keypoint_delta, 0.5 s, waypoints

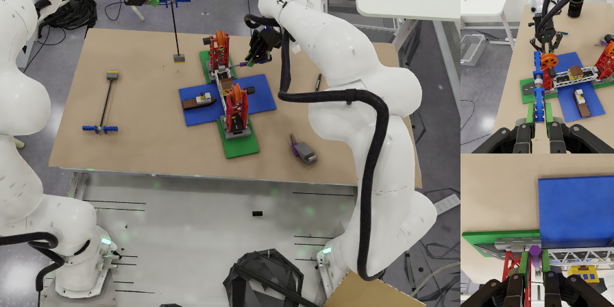R 90 968 838, -48 87 -12, 24 0 -97, 15. L -202 729 852, 76 64 6, 8 0 -100, 12. Camera 1051, 2 90 44, 100 -2 0

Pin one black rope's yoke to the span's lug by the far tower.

R500500500504500486497500514 L609501539498499539494499514
